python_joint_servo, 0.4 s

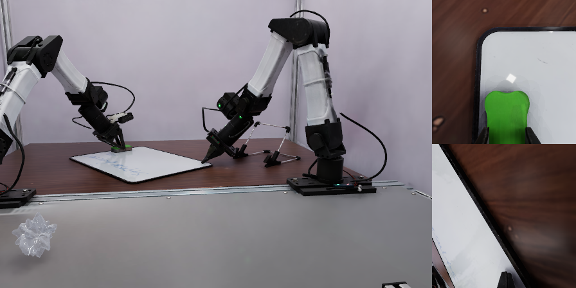R joints 35 103 43 5 -26 57, 278 -120 16, 19 66 -73, -15 -71 -68, 0. L joints -18 134 99 -23 23 31, 509 163 26, 34 -52 -79, -83 -56 2, 29. Camera -802 14 270, 97 -15 -18, -15 -99 0
right.servo_j([0.603, 1.802, 0.756, 0.095, -0.457, 0.987])
right.gripper.move(0.000)
left.servo_j([-0.317, 2.338, 1.719, -0.404, 0.400, 0.543])
left.gripper.move(0.029)

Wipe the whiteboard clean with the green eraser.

right.servo_j([0.602, 1.828, 0.749, 0.058, -0.437, 0.993])
left.servo_j([-0.444, 2.380, 1.752, -0.390, 0.303, 0.427])
left.gripper.move(0.000)
